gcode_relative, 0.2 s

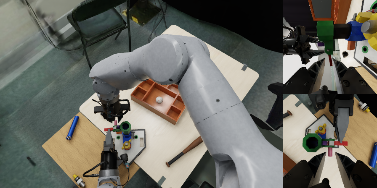R 402 -62 110, -24 11 -97, 41 91 0, 24. L 378 -16 97, 91 -40 0, 0 0 -100, 18. Camera 91 -19 902, 41 -23 -88, -48 -88 0

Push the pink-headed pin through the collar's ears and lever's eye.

T1 G91 G1 X0.5 Y0.1 Z1.5 A0.0 B0.0 C0.0 S24.6
T2 G91 G1 X0.0 Y0.0 Z0.0 A0.0 B0.0 C0.0 S19.6
